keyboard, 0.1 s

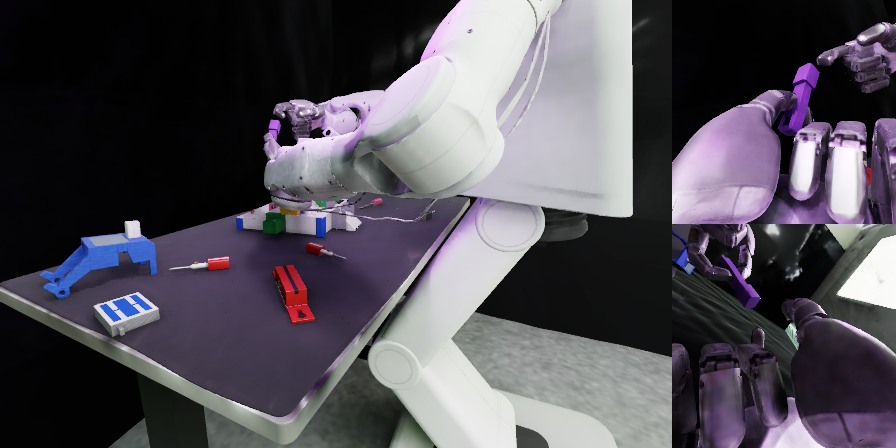R -110 -37 909, -11 17 -98, 99 -9 -13, 36, tips -41 -72 200, -37 -115 199, -18 -75 99, 1 -78 90, 19 -87 80. L -151 21 821, -22 -72 65, 8 65 75, 10, tips -39 87 192, -38 104 193, -17 75 101, 3 76 93, 21 82 84. Camera 243, 0 26 97, 100 0 0

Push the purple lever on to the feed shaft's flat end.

R> z3 L> a16 r8 s20 k4 e1 j3 x10
